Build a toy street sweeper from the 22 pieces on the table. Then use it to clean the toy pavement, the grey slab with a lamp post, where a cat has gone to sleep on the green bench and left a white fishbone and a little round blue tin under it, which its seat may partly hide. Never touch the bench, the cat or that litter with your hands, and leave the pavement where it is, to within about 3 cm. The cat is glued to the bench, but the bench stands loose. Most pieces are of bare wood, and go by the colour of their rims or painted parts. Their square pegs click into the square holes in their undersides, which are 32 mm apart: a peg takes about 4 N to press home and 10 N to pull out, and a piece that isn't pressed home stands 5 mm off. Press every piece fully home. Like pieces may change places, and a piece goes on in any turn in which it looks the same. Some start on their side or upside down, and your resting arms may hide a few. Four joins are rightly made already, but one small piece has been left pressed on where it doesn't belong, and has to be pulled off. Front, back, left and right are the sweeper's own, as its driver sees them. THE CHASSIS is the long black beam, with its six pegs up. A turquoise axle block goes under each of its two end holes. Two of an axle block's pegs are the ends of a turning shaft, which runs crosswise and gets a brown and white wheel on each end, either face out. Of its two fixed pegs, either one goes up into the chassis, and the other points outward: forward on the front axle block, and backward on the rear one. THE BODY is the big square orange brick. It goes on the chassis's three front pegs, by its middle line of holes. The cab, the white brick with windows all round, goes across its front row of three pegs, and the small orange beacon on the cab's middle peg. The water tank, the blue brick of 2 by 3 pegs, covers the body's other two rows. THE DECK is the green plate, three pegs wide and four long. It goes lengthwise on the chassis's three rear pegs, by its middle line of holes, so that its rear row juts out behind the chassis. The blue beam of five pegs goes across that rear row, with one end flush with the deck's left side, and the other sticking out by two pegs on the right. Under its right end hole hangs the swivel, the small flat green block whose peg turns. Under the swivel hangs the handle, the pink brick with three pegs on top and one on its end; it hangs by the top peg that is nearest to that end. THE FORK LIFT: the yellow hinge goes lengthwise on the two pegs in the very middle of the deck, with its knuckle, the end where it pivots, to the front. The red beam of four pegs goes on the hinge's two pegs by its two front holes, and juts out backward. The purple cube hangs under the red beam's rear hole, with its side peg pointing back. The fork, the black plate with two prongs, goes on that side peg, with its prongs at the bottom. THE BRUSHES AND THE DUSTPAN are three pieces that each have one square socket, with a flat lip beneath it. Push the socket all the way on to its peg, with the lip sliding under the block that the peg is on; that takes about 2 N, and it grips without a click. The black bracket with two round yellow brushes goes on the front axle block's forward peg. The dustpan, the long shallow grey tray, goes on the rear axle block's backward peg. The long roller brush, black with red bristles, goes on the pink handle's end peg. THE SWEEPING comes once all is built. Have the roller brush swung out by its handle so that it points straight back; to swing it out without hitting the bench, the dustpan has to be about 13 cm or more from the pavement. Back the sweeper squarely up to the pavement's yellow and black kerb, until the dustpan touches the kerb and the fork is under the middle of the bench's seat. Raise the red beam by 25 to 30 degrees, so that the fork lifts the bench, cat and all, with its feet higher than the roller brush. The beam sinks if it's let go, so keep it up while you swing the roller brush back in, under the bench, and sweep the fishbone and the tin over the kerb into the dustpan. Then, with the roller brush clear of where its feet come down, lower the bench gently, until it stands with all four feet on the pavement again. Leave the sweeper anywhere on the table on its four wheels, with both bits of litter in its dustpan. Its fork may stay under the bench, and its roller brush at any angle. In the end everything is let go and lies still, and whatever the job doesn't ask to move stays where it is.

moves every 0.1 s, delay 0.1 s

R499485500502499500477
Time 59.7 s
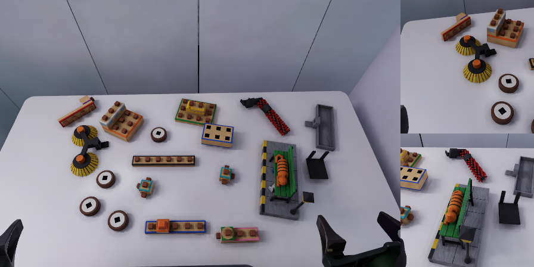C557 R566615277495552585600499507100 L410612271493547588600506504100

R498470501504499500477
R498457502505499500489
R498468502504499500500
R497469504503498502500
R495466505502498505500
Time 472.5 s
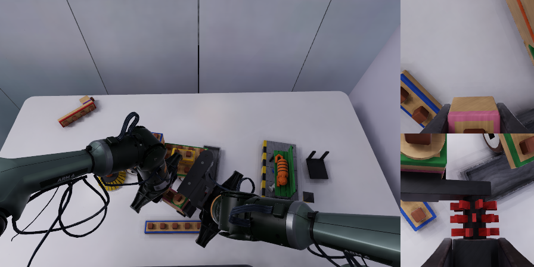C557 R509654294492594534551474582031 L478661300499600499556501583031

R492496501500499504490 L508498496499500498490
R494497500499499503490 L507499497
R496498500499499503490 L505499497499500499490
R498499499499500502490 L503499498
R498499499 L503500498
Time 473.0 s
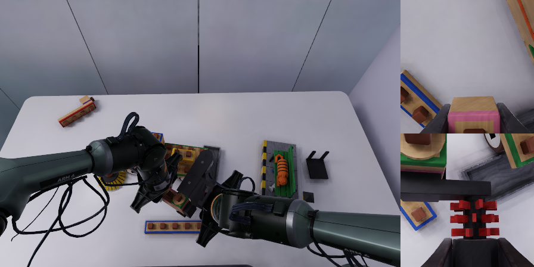C557 R509654294492594533550475583031 L478661300499600499556501583031

R500500498499500501490 L502500498499500500490
R502501498499501500490 L500500498
R502501498
R502501498
R502501498
R502501498
R501500498
R502500498
R502501498
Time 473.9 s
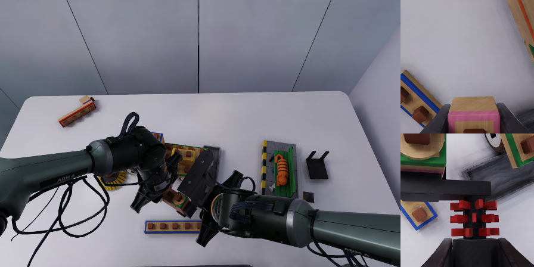C557 R509654293492594533551476583031 L478661300499600499556501583031

R501500499
hold
hold
L501500500500500500516
L501500500500500500516
L501500500500500500513
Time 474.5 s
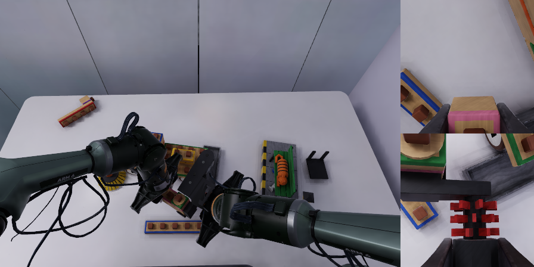C557 R509654293492594532551476583031 L478661300500600499556501583038

hold
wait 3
L500489501
L499478501
L494467502502502500500
L490461504503504498500
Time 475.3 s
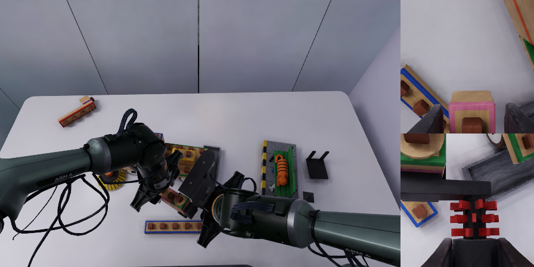C557 R510654293493594532551476583031 L478657300500600499556501583046

L482461507505508497500
L475463511507510496500
L473466512508511496500
R509486503504493500490 L466467511510513497500
R518472505508486499490 L460466509512515497500
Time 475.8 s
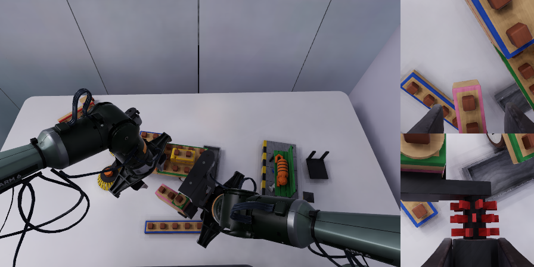C557 R510653293492594532551476583031 L472641304507599508564489576046

R527469514510488501490 L462470506512515499500
R531473521511493501490 L466475504511514500500
R532477525511497503490 L469479503510512501500
R521485518509498502490 L477487502507509501500
R520486520509500504490 L478488501507508501500
